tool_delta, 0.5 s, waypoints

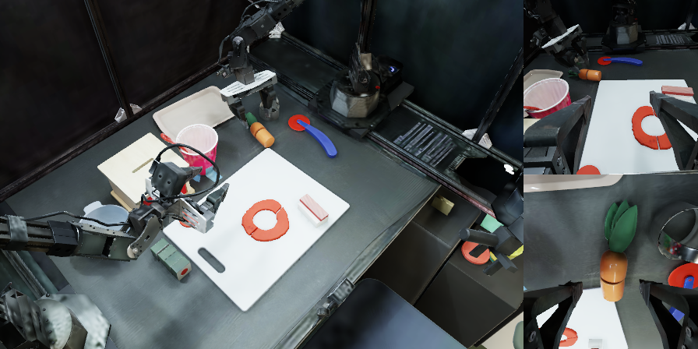R -15 805 825, 16 96 -25, 82 1 57, 62. L -102 679 526, 60 15 79, 79 4 -61, 62. Camera 867, 0 78 62, 100 0 0

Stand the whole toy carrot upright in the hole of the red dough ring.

R502502544499499502500 L500500500500500500500
